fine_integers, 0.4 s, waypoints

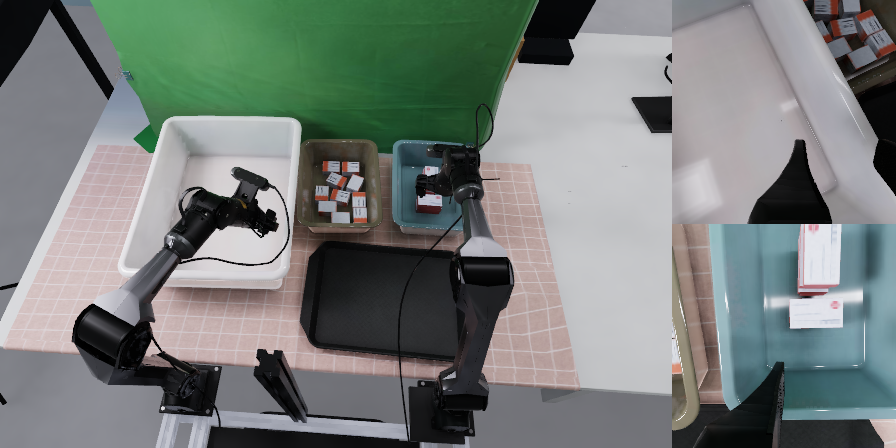R 481 -281 154, 29 -2 -96, -4 -100 1, 86. L 346 154 214, 47 -21 -86, -39 -92 1, 54. Camera -142 -46 1029, 51 3 -86, 6 -100 1
48071,-28084,15376,30933,-534,4527,8557,34595,15398,21369,28649,-5819,7944,5449

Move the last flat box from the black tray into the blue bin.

done
